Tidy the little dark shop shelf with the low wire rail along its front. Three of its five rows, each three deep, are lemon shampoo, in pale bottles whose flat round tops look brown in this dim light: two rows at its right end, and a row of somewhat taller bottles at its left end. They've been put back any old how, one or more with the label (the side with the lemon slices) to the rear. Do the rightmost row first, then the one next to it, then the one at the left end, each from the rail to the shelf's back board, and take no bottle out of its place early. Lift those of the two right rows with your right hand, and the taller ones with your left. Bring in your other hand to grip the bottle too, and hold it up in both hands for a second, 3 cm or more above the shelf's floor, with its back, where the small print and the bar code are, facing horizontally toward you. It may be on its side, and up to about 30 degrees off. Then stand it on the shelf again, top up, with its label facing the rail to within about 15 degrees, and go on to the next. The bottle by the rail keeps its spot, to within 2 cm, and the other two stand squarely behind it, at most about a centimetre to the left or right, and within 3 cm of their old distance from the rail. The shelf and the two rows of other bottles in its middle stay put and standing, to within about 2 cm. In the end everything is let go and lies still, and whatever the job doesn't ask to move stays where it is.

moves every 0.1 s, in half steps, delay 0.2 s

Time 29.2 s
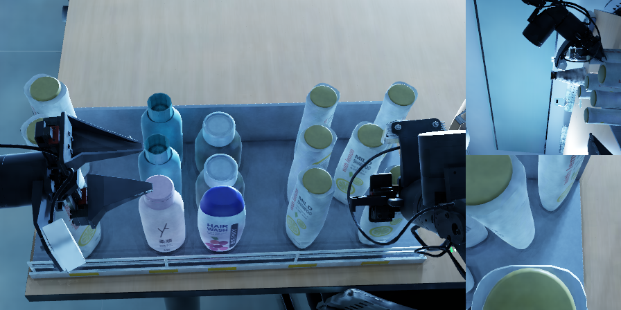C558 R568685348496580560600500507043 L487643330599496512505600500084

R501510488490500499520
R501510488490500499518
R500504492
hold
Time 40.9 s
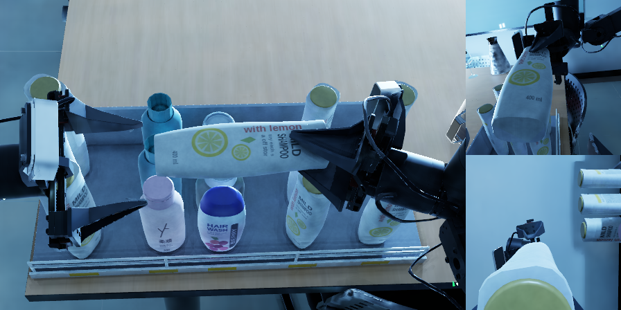C558 R525638334405500531500600497039 L486637328599501514513519403084

L520504509498502498500
L541508516494504496500
L557510523490504495500
L565504520492502496500
L561500516
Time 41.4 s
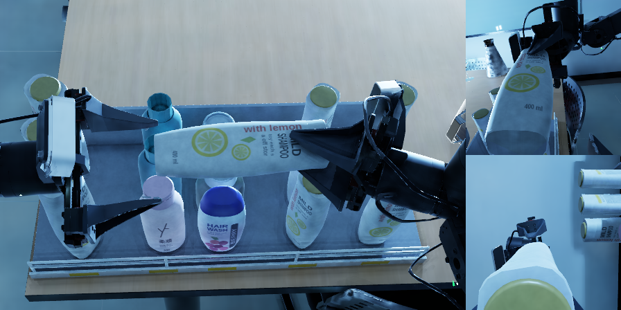C558 R525637334405500531500600498039 L492638329599500511511518402084

L539500510
L525500509
L522500509
L516502505498500500460
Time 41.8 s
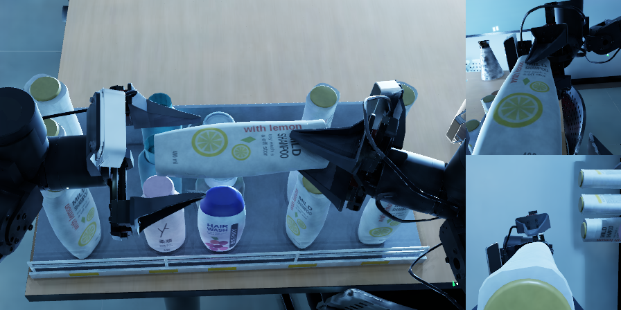C558 R525637334405500531500600498039 L502638331599499510510516402084

L506504504498500500460
L500504504498500500460
L500504502498500500460
L500504500498502500460
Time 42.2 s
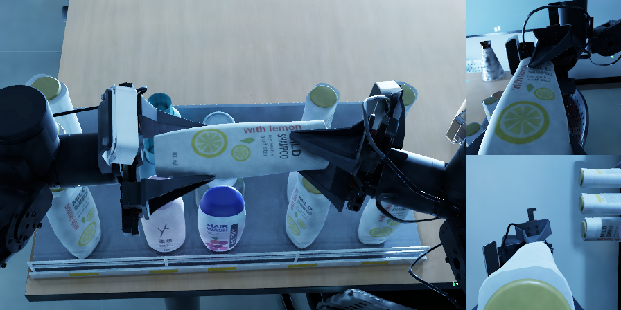C558 R525637334405500531500600498039 L504638332599499511511516402053

L500504500498502500460
L500504500498500500460
R500510502500502500540
R500518502500502500540
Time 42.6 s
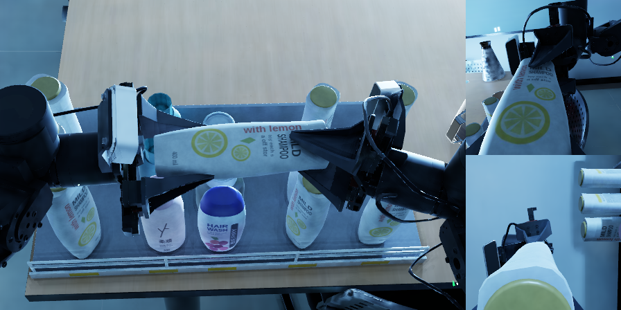C558 R525637334405500531500600498039 L504638332599499511511516402051

R500524502498502500537 L500502500472502496490
R500534504492504500517 L500492500448502493490
R500534506490506497500 L500486498412502489490
R500530508490510497500 L498484496391504486490
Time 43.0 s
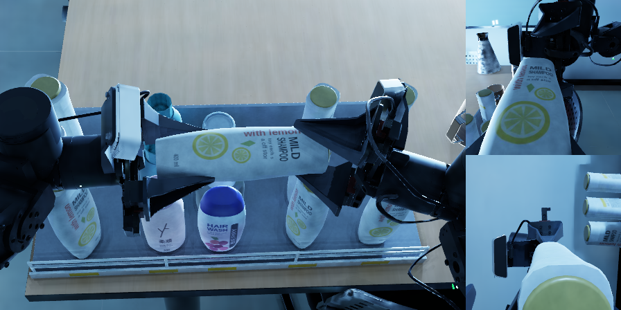C558 R526636334405498532499600503077 L504641332599500511511508401051

R499528510490512495500 L498482498377504483490
R501532512488514495500 L498482498375504483490
R501532512488514495500 L498482498375502483490
R499530510488514495500 L498482496375504485490
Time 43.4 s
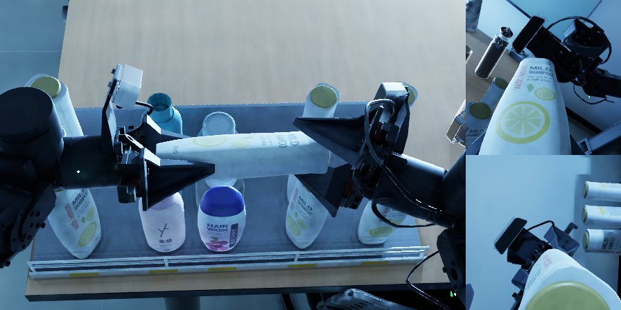C558 R526637335407497537499600504080 L504641332599501510509445417051

R500528508488510495500 L498484498393502486490
R500526506488506495500 L498484496413502487490
R500528504486502495460 L498484498452502491490
R498528502488500495460 L498482498484500495490
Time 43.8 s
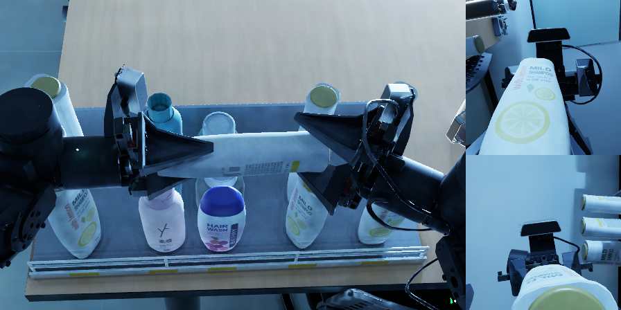C558 R526636336410498545500600504080 L504641332600500510502402481051

R498522502492500498460 L498482498
R498514502496500498460 L500490498
R500512502496500500460 L500494498
R498512502496500500460 L500494500
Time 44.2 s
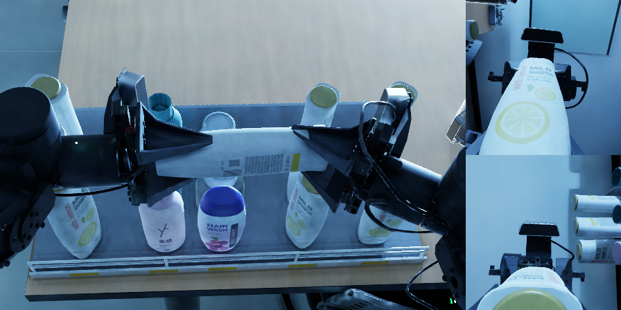C558 R526639337411501546502600500042 L504639332600499509499400502051

R498512502496500500460 L500494500
R500506502 L500494500
R500500500 L500494498
R500498500 L500494498
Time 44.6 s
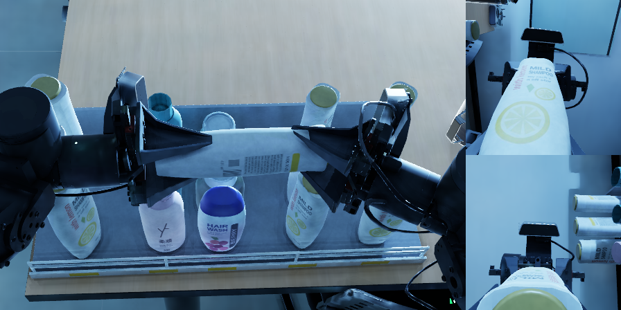C558 R526639337411501546501600499042 L504640332600499509499400503051

R500496500 L500494498
hold
hold
hold
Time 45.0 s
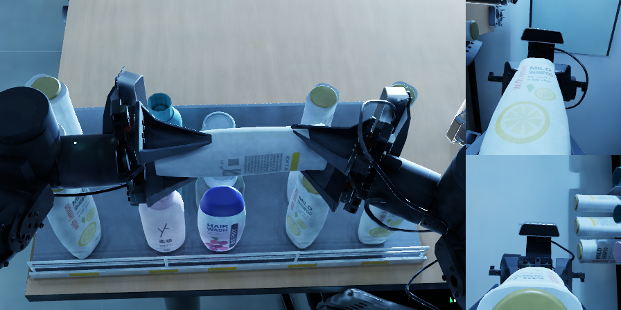C558 R526638337411501546501600500042 L504639332600499510499400502051

hold
hold
hold
hold
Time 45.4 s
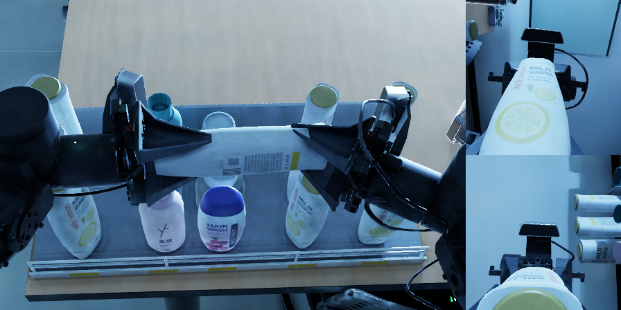C558 R526638337411502546502600499042 L504639332599499510499400503051

hold
R500510500498500500539
R500516500498500500539 L500496500
R500520500500498498534 L500496500538500504490
R500520500500498498515 L498498502572498506490
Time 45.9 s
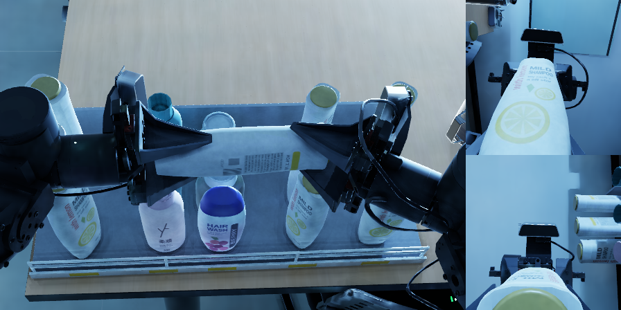C558 R526638337411502546502600499046 L504639332599499510499400502051

R498514500502496498500 L498496502606498510490
R498512498 L498496502624496511490
R496510498500492500500 L498498500631496514490
R496508498500492500500 L498498500631496514490
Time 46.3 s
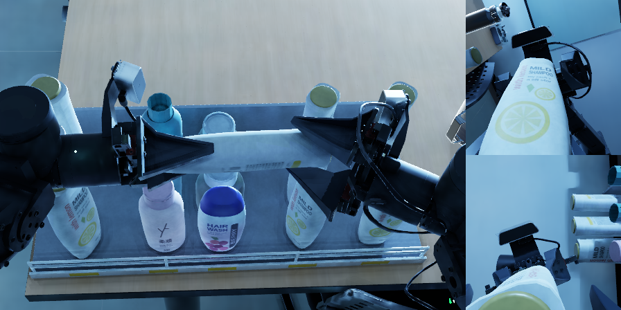C558 R526640337411502545502600498080 L504639332599499510504410456051

R498508498500490498500 L498498502631496514490
R498504496500490498500 L498496502631496514490
R498506496500488498500 L498496500633496514490
R496508496498488498500 L498496500633496514490
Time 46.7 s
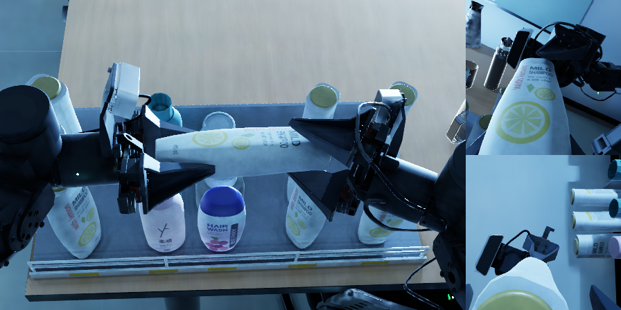C558 R525640336409503542502600498080 L504639332599499511510471405051

R496508496498490498500 L498494500633496514490
R496506496498492498500 L498496500631496514490
R498502498500492498500 L498496500629496513490
R500496498500492500500 L498496498629496513490
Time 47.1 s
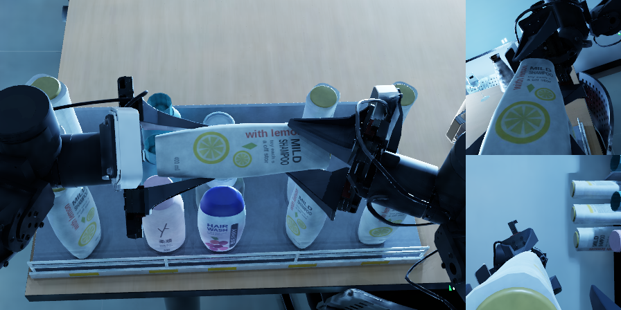C558 R525640336407503537502600497080 L504639333599499511510552415051

L496498498584498509490
R498498498 L496500500574498506490
R498494498 L498502500582498509490
L498500498560498505490
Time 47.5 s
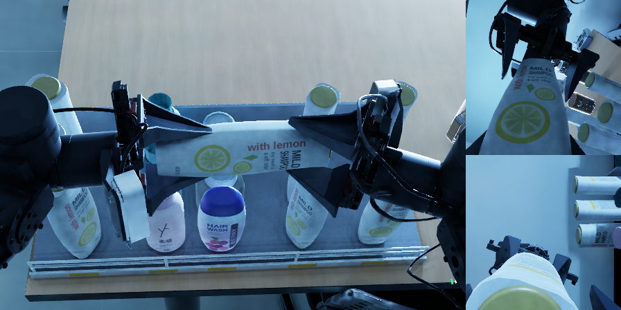C558 R525638336406503534502600498080 L504638332599498511505595469051

L498500498526500503490
R500506498
R500506500
R498506500 L498496500
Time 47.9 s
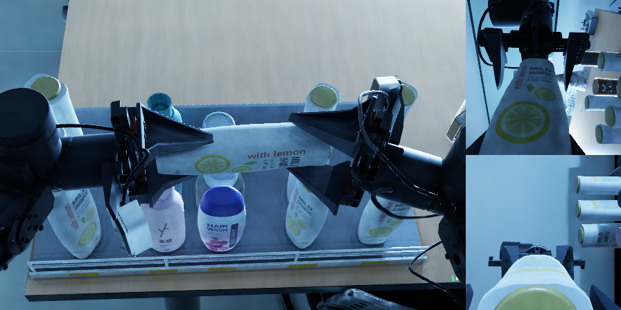C558 R525637336406503534502600498080 L504639333599498511502600500051

R500504500 L498496500
L498496500
hold
hold
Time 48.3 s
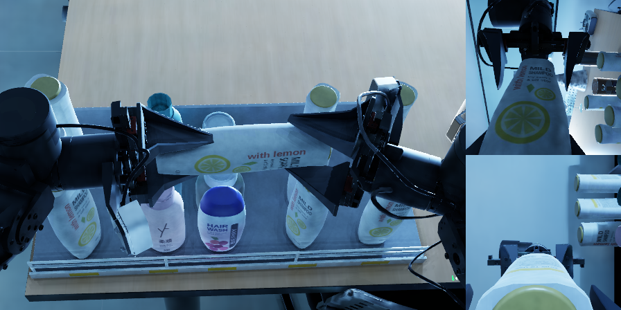C558 R525638336406503533502600497080 L504639333599499511501600499051

hold
hold
hold
R500502500500500498460
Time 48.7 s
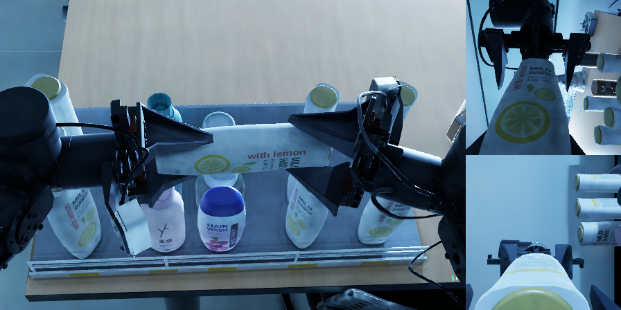C558 R525638336406503533502600497080 L504639332599499511502600498051

R500502500500500498460
R500502500498500500460
R500498500500500500460
R500498500500500500460
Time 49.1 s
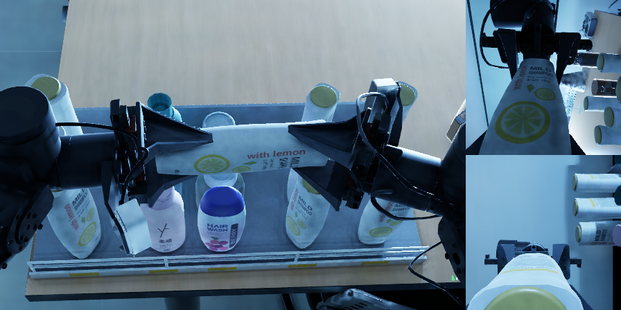C558 R525638336406504533503600497046 L504639332599499511502600498051

R500500500500500500460
R500500500500500500460
R500496500 L498504500502500498534
R500492500502500500490 L496508500502500498534
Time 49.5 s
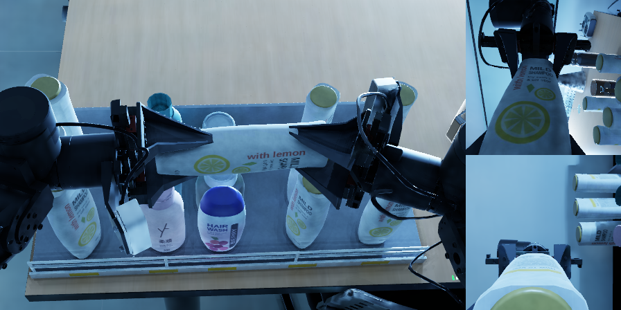C558 R525638336406504533503600497043 L504639332599499511501600498051

R500488498504500502490 L486516499500500500529
R500480498508500502490 L476534501494498502510
R508476500510500497490 L460538500490498503500
R514476503512502493490 L446532497490500503500
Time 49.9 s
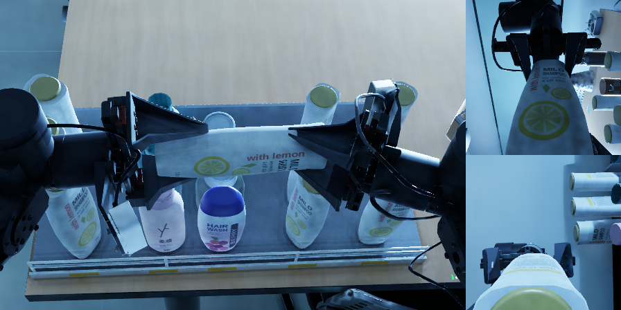C558 R525639336406505533504600495043 L502637332599496511504600504083

R528476506513504483490 L438526494490500503500
R538476508513504475490 L440528495490502503500
R551476511516504465490 L454528497488502503500
R555482513514504461490 L466526498488502503500
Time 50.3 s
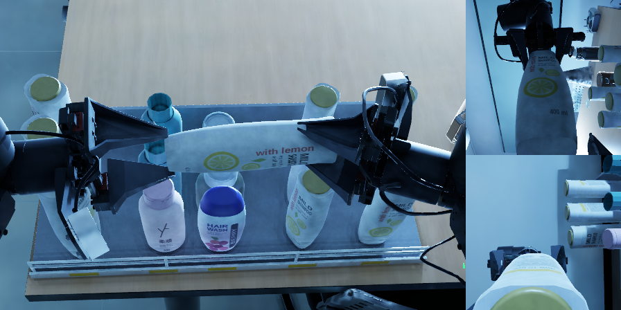C558 R528638337407512536511599497043 L492638331599496511504600505084

R559486513513504457490 L484526499488500503500
R559484513513504457490 L496526502488500501500
R557484511514502457490 L502528504486500501500
R556482509514502459490 L502526504486500501500
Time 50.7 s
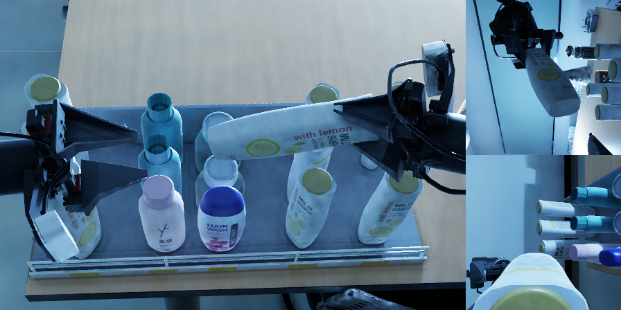C558 R538635342414529541532595500043 L486638330599496511503600505084

R553484511512502459490 L502526504486500501500
R553484513512502459490 L502526506486500503500
R551488517512500459490 L502520504490500501500
R551492519512500459490 L500512502
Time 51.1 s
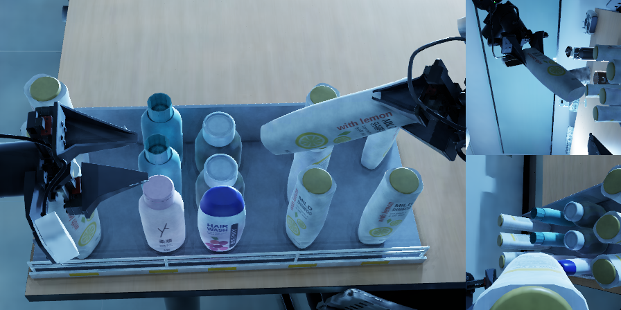C558 R552633346430553548562579503043 L486639330599496511503600503084

R549496521512500461490 L500504502
R547500521510502459490
R541510526508500458490
R538518530506500458490
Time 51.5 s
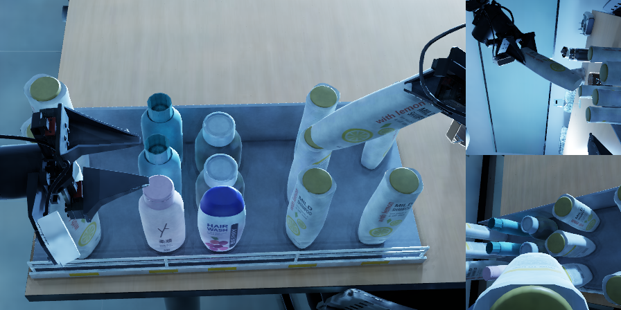C558 R561634350446566552579561504043 L486641330599497511503600500084

R526536534504498460490
R516546535502498460490
R504552536500496464490
R500556538500496470490
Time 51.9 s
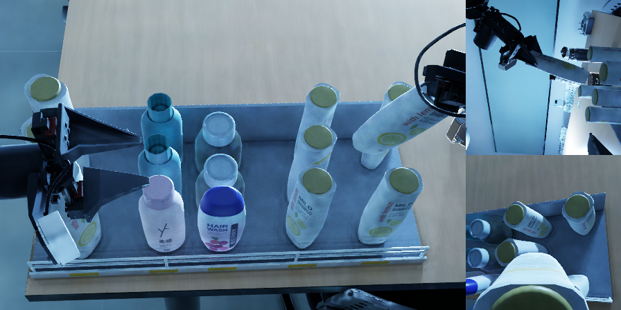C558 R570642356470580552594534502043 L486641330599497511503600500084

R496560534499496476490
R494560532499496478490
R492558532501496480490
R492558530501498482490
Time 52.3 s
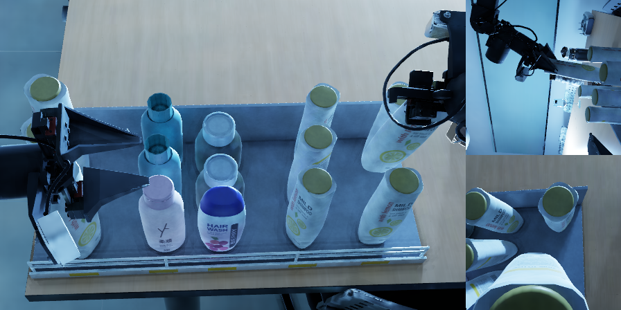C558 R570656360485587546599515504043 L486641330599497511503600500084

R491560525501498484490
R491560525503498486490
R493532520504498492490
R497524518506500494490
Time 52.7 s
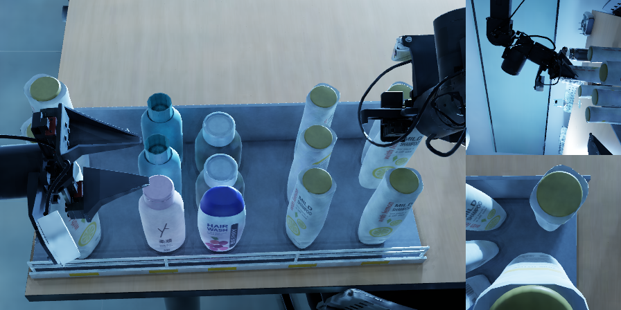C558 R569670363494591541600504505043 L486641330599497511503600500084

R497524516506500494490
R499522514506500494490
R497514512506500498490
R499512512508500498490
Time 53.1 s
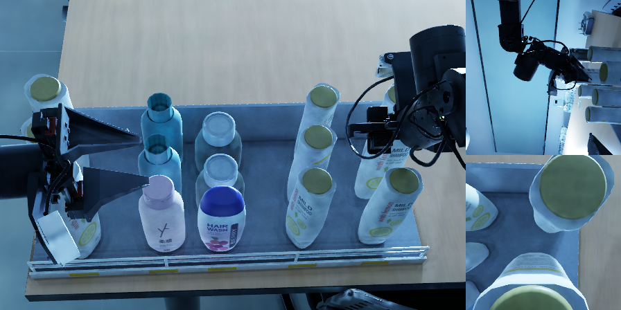C558 R568679364497592539600501506043 L486641330599497511503600500084

R499512510506500498490
R499506510506500498490
R499500510508500498490
R499500510508500498490
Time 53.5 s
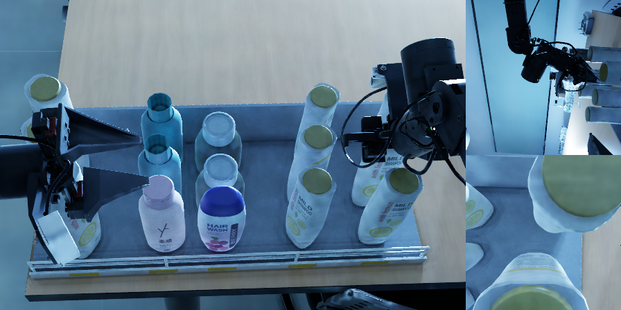C558 R568685364498592539600500506043 L486641330599497511503600500084

R500506508506500498490
R500506506
R500506500500500500520
R500506494496500500520
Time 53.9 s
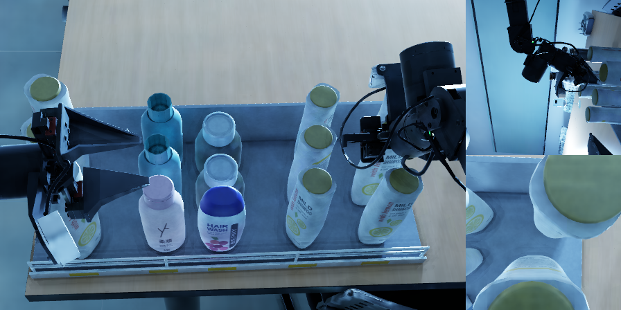C558 R568685365498591541600500506043 L486641330599497511503600500084

R500506494494500500518
R498506494
R498502496
R500500496
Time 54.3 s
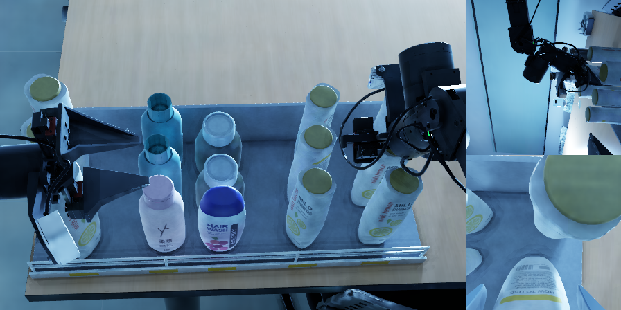C558 R568686365498591541600500506062 L486641330599497511503600500084

R500500496
hold
hold
hold
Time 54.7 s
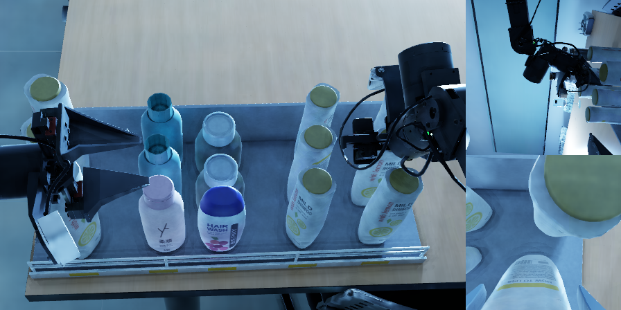C558 R568686365498592540600499506062 L486641330599497511503600500084

hold
hold
hold
hold
